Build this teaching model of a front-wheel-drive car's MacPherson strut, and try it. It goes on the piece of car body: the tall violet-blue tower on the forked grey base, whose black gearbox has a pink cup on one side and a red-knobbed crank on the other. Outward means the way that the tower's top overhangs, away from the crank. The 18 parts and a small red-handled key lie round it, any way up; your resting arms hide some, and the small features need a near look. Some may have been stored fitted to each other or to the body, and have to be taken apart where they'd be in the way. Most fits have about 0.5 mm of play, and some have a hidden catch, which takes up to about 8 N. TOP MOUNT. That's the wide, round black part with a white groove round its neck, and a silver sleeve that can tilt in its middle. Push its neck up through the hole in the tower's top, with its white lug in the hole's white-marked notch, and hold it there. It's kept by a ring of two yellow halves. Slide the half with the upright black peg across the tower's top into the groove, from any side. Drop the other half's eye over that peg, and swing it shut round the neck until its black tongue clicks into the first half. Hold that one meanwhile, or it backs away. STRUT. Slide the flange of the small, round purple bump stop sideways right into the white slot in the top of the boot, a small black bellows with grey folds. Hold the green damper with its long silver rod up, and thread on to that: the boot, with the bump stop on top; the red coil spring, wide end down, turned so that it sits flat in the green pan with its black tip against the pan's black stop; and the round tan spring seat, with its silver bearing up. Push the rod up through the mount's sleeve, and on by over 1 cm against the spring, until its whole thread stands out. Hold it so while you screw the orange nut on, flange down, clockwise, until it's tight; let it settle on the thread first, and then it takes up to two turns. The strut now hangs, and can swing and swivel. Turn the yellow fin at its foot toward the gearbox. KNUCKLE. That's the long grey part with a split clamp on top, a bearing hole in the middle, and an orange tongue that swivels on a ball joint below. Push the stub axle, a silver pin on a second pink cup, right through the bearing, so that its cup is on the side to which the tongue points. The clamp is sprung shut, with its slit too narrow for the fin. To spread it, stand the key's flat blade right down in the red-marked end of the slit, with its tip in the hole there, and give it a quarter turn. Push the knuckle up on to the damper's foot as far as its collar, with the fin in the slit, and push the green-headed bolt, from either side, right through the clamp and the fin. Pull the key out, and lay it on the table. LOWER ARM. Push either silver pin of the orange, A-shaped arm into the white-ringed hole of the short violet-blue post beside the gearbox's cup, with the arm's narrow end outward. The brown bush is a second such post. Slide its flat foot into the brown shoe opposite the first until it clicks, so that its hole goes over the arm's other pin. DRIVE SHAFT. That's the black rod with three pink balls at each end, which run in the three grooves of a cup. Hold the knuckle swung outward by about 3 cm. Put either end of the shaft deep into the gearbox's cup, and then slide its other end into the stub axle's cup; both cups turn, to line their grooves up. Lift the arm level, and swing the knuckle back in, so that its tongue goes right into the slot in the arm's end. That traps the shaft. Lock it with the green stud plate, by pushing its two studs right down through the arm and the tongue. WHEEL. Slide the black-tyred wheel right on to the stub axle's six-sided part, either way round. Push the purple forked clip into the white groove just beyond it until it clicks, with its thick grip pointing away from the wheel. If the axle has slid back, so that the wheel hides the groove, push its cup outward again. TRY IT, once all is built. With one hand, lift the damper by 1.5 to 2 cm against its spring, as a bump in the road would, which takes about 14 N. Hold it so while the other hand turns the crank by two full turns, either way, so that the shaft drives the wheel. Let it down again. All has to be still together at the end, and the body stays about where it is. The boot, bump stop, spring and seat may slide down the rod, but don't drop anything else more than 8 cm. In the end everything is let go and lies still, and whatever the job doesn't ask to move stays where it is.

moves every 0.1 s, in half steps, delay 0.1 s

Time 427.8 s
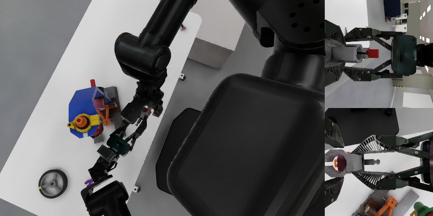C580 R484700284487597481418500557057e530607354 L482694278555519581583500444026e491648161

R531474535480508497500
R538506540470512496500
R558526548467516491500
R562530546466516489500
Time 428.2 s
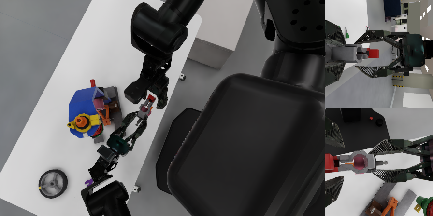C580 R490696289487593465421512560057e547600362 L482694278555519581583500444026e491648161

R559532545466514489500
R558534546467516491500
R554534536466516489500
R554536527468514488500
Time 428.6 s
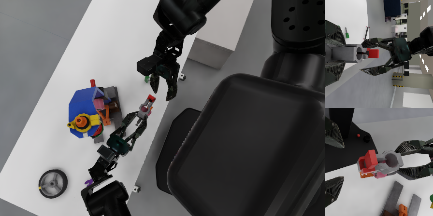C580 R500701296488581443428533561057e566596364 L482694278555519581583500444026e491648161

R546534513467514491500
R544534505466514489500
R540536494466514489500
R534534483467514491500
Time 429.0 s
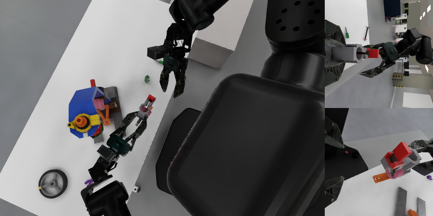C580 R507707298486565425436552557057e570599363 L482694278555519581583500444026e491648161

R535534472466512489500
R532534464465512490500
R529532457465512490500
R529532457467510491500
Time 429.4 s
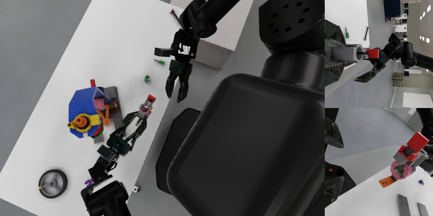C580 R512712292481545413445569547057e567608360 L482694278555519581583500444026e491648161

R520522470481506495500
R518520474485504494500
R510514476482506496500
R511514475482506496500
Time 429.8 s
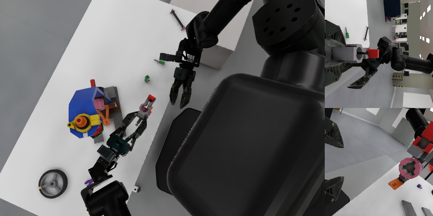C580 R515716286478531408451578538057e565617356 L482694278555519581583500444026e491648161

R512512480486504496500
R507510484492502498500
R504506486492502498500
R503506489490504499500
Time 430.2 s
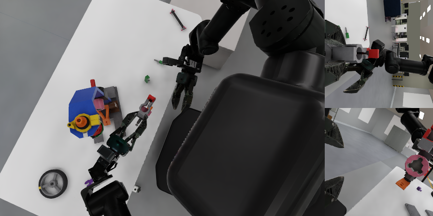C580 R517718282476524406454583532057e563623353 L482694278555519581583500444026e491648161

R505506488490504499500
R507508487490502499500
R504504491493502499500
R502502495
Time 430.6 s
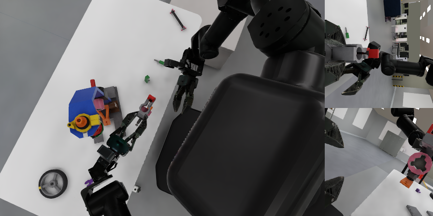C580 R517719280474517405456585528057e563627350 L482694278555519581583500444026e491648161

hold
hold
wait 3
R488496495506506499500 L489510492497492499490
R476492490511514499500 L476518486496484500490
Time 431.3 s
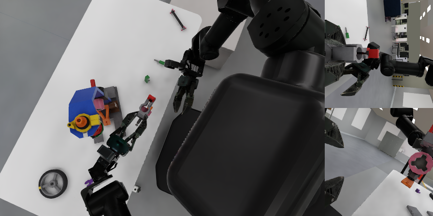C580 R517720280473518405456585529057e563627350 L481694278554519582584500445026e492648161

R464482485515522498495 L464530472496474500490
R455480481520528498495 L454536466496468500490
R456478488521530497494 L453540460496468500490
R461480496521530497500 L452538463496466500490
